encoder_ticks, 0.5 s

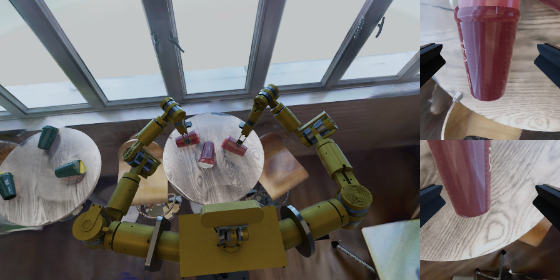R joints -20 75 49 -62 51 110 -5, 494 -169 90, 3 10 -99, 76 -65 -4, 91. L joints 8 93 -36 -44 -57 98 25, 555 137 90, 10 -15 -98, -98 -19 -7, 91. Camera -125 50 1318, 46 -2 -89, -10 -100 -2
1825,2899,2607,1345,2628,3305,1993,91,2140,3108,1644,1552,1398,3165,2333,91

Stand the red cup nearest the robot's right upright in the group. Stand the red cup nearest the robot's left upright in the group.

1848,2955,2575,1385,2612,3273,1954,91,2140,3108,1644,1552,1398,3165,2332,91
